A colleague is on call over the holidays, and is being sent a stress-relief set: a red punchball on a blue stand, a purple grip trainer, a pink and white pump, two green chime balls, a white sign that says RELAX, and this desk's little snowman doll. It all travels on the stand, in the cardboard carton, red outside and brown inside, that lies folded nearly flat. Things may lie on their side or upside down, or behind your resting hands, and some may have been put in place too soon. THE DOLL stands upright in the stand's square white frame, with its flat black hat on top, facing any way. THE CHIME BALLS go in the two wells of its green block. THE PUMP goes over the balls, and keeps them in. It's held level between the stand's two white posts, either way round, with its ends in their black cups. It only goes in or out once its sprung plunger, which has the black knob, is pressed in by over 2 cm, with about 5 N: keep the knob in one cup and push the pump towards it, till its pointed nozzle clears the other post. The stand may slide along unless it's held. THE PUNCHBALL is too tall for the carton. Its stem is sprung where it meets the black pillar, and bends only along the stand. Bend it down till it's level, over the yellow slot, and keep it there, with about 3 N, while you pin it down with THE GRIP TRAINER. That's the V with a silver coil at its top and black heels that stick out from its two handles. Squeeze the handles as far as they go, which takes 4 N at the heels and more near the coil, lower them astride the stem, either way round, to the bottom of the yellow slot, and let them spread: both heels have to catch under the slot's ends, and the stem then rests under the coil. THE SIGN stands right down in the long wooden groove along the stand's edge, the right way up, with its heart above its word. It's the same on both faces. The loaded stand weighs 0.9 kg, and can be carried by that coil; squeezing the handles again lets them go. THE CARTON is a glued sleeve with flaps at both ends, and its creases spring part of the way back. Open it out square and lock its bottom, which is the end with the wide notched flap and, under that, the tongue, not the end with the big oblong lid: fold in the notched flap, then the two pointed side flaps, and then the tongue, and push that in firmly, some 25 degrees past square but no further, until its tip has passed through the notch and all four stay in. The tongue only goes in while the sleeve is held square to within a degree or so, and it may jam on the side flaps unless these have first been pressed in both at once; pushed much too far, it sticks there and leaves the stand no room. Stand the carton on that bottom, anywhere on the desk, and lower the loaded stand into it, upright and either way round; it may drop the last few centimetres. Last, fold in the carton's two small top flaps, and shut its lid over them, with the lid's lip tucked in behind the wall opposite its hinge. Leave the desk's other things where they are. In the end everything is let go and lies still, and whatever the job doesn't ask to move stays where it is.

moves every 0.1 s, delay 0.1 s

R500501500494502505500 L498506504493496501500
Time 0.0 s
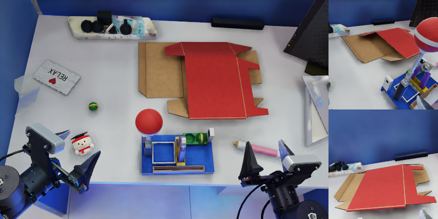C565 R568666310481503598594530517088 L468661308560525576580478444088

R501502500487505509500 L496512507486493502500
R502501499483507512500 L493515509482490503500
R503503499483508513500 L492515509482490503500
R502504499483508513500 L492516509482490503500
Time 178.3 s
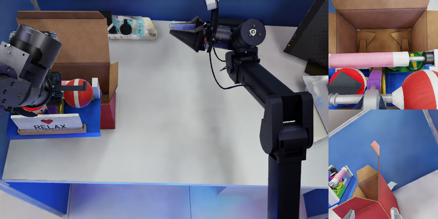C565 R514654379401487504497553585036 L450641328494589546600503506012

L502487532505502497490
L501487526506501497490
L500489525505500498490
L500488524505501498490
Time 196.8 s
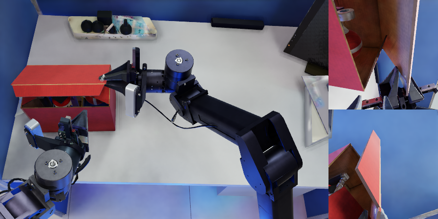C565 R473661347400500498499412547011 L466666327517525595505403524022

R499512493507498499500
R499514492508498499500
R498515493508499499500
R498512494505499499500
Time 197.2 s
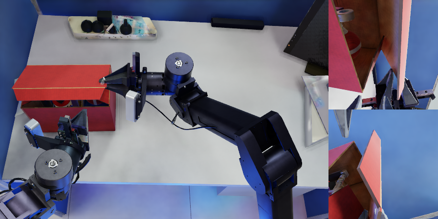C565 R473663346400500497499406535011 L466666327516524596503403524022

R498510496502499499489
R498509496499499499489
R499508497
R499502499
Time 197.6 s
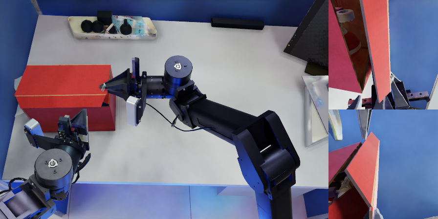C565 R473666345400501495498406535003 L466666327516524596503403524022

hold
hold
hold
hold
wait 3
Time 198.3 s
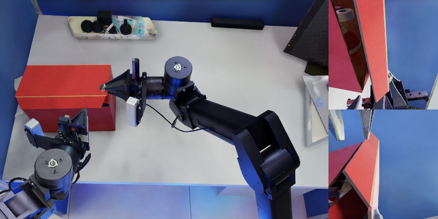C565 R473666345400501496498406535003 L466666327517524596503403524022

L501505506
L501509512500499500500
L501511510
L500510505
L500510502
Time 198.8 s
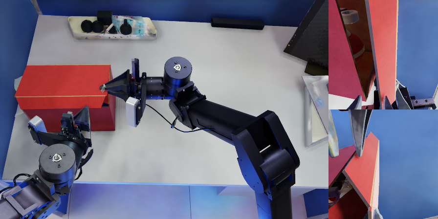C565 R473666345400501496498406535003 L467669331516523596501403523022

L500512502
L500515504
L499516505498500503500
L499514506498500503500
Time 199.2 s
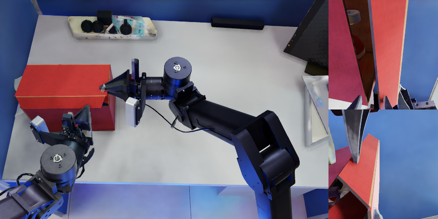C565 R473666345400501496498406534003 L467671332515521597500402521022

L499512506497501503500
L499511505497501503500
L499510506497501503500
L499509506498500503500
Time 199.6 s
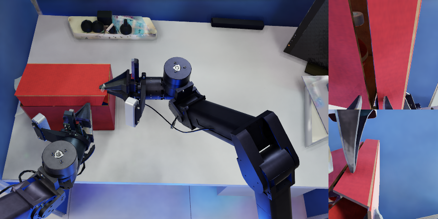C565 R472666345400501497498406534003 L466673335515521596500402522022

L499508507498500503500
L499507504498500502500
R500499498 L499506502498501502500
R500499497 L499506500498501502500
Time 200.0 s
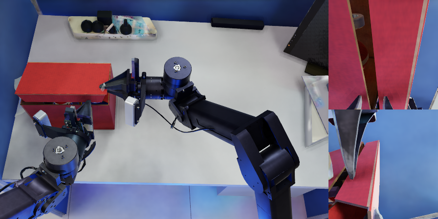C565 R473666346400501498499406534003 L466673337516521597500402521022

R500499497 L499506500498500502500
R500499496 L499506500498500502500
R500499496 L499506500498500502500
R500499497 L499506500498500502500
R500499497 L499506500498500502500
R500500497 L499506500498500502500
R500500496 L499506499498500502500
R500499496 L499506499498500502500
R500499497 L498505500498500502500
R500500497 L498505500498500502500
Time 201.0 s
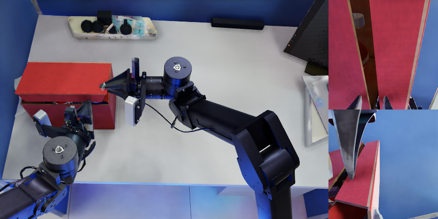C565 R473666346400501498498406534003 L467674337516521596500402522022

R500500497 L499504500
R500500497 L499500500
R499500498 L499496500
R499500498 L499496500
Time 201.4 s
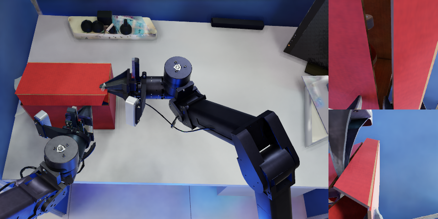C565 R473666346400501497498406534003 L466676337516525596503403525022

L499496500
L499496501
L499496501
L500496501
L500496501
L499496501
L500497501
L498495493
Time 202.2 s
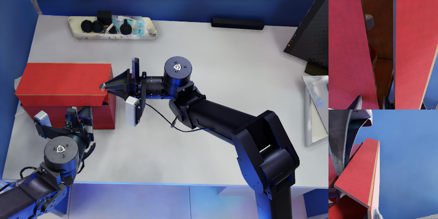C565 R473666345400501497498406534003 L466676337516525596503403525022

L497494486
L498497489
R500502503 L498500490
R500502503 L499501488
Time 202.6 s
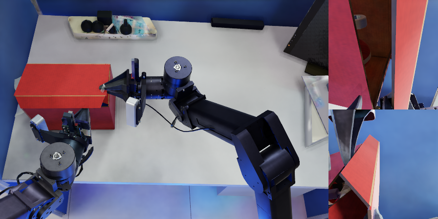C565 R473666344400500495498406534003 L465673333515522597502402522022

R500502503 L500502487
R500502503 L502505491497502501500
R500502503 L504501493496503501500
R500502503 L506495492496504501500
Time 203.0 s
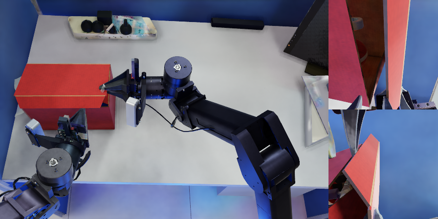C565 R473666344400500495498406534003 L464670330514521597501402521022

R500501503 L506497494497504501500
R500501503 L505503497497503501500
R500501503 L505510497496503502500
R501501502 L505509497496503502500
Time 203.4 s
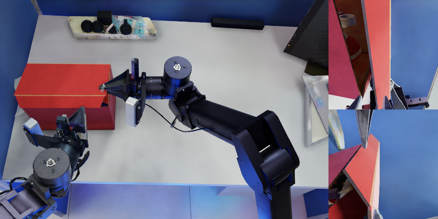C565 R472666345400501496498406534003 L465667329515521597501402521022

L505508497497503502500
L504508498497503501500
L504506498497502501500
L503505498
